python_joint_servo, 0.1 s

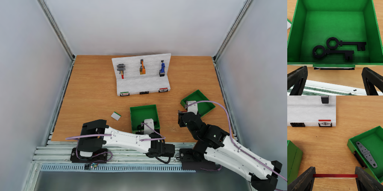R joints 53 30 31 -44 36 29, 195 -217 179, 82 11 -56, 13 -99 -2, 55. L joints -92 108 79 -70 -43 -104, 103 -17 119, 69 8 -72, 13 -99 1, 76. Camera -156 5 951, 50 0 -86, 0 -100 1
right.servo_j([0.919, 0.516, 0.537, -0.765, 0.630, 0.506])
right.gripper.move(0.055)
left.servo_j([-1.608, 1.890, 1.387, -1.225, -0.753, -1.810])
left.gripper.move(0.076)

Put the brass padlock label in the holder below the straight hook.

right.gripper.move(0.015)
left.servo_j([-1.571, 1.882, 1.355, -1.168, -0.758, -1.758])
